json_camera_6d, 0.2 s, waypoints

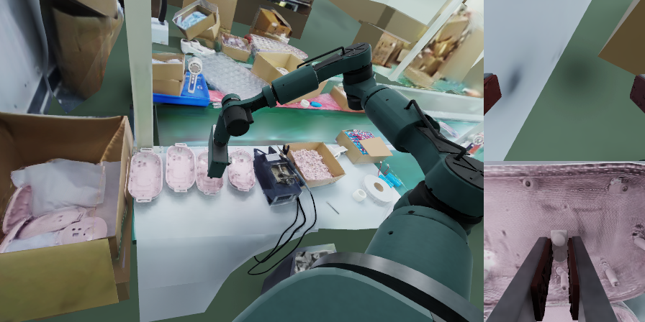R -105 36 770, -29 64 71, 8 76 -65, 9. L -679 553 394, -60 17 78, 69 -38 61, 86. Base. Head -47 55. Camera 641, 28 -64 -71
{"right": {"position": [-0.105, 0.036, 0.770], "rotation": [0.955, 0.129, 0.269, 0.079, 0.759, -0.646], "gripper": 0.009}, "left": {"position": [-0.679, 0.553, 0.394], "rotation": [-0.405, -0.907, -0.112, 0.689, -0.384, 0.614], "gripper": 0.086}, "base": [0.000, 0.000, 0.000], "head": [-0.824, 0.962]}

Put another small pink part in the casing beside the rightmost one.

{"right": {"position": [-0.109, 0.044, 0.779], "rotation": [0.955, 0.129, 0.269, 0.079, 0.759, -0.646], "gripper": 0.000}, "left": {"position": [-0.679, 0.553, 0.394], "rotation": [-0.404, -0.908, -0.112, 0.690, -0.383, 0.614], "gripper": 0.086}, "base": [0.000, 0.000, 0.000], "head": [-0.822, 0.963]}
